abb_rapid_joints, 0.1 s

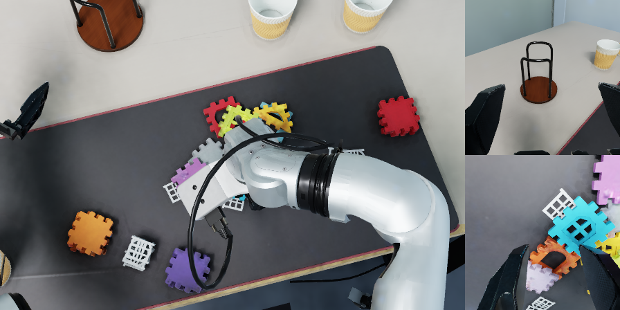R joints -97 -40 95 4 21 42 66, 298 -70 55, -1 -1 -100, 95 31 -1, 41. L joints -63 37 7 54 -14 10 -58, 460 193 185, 77 -62 -15, -63 -78 0, 82. Camera 58 1 929, 32 -6 -95, -19 -98 0
T_ROB_R: MoveAbsJ [-96.8,-40.4,94.9,4.3,20.5,42.2,66.1], vmax, fine, tool0;
T_ROB_R: g_MoveTo 41.0;
T_ROB_L: MoveAbsJ [-62.6,37.0,6.6,53.5,-13.7,10.3,-57.7], vmax, fine, tool0;
T_ROB_L: g_MoveTo 81.8;

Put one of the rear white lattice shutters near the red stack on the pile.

T_ROB_R: MoveAbsJ [-94.9,-46.7,94.0,5.5,22.8,45.2,65.2], vmax, fine, tool0;
T_ROB_R: g_MoveTo 41.3;
